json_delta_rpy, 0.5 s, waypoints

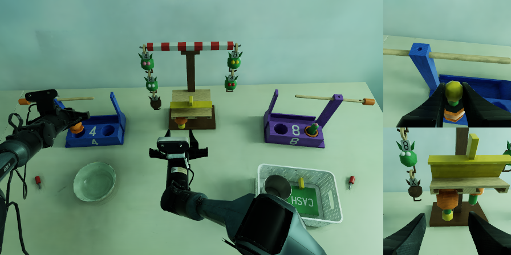R 424 34 131, 98 0 -17, 0 -100 1, 58. L 491 381 153, 77 13 -62, 17 -99 1, 23. Camera 16 -12 766, 56 1 -83, 0 -100 -2

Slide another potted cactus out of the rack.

{"right": {"position": {"x": 0.2, "y": 0.3, "z": -0.4}}, "left": {"position": {"x": 1.1, "y": 4.5, "z": -10.6}, "rotation": {"roll": 0.3, "pitch": 1.7, "yaw": 0.1}, "grip": 0.12}}
